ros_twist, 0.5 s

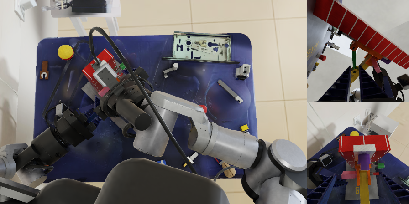R 326 172 190, 33 60 -73, 88 -48 0, 94. L 282 182 114, 82 -56 8, 26 50 83, 18. Camera 138 -1 1166, 18 5 -98, 28 -96 0

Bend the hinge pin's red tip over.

right_twist: {linear: {x: 0.001, y: 0.007, z: -0.023}, angular: {x: -0.04, y: 0.03, z: -0.01}}
right_gripper: {position: 0.094}
left_twist: {linear: {x: 0.000, y: 0.000, z: 0.000}, angular: {x: 0.00, y: 0.00, z: 0.00}}
left_gripper: {position: 0.017}
